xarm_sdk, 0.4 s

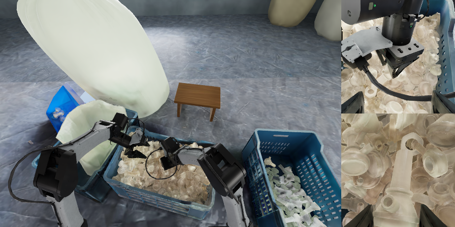R 339 -23 288, 24 34 -91, 46 -87 -20, 43. L 335 72 443, -12 -78 -62, -99 14 1, 63. Camera -64 -54 1156, 67 0 -74, -1 -100 -1
right.set_servo_cartesian([338.7, -23.2, 288.2, -167.6, -21.3, 23.2])
right.set_gripper_position(374)
left.set_servo_cartesian([335.1, 72.0, 443.0, 178.7, -51.7, -97.2])
left.set_gripper_position(548)

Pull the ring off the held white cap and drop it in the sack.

right.set_servo_cartesian([319.2, -36.5, 335.0, -167.9, -30.7, 41.1])
right.set_gripper_position(0)
left.set_servo_cartesian([335.1, 72.1, 443.2, 178.7, -51.7, -97.0])
left.set_gripper_position(557)
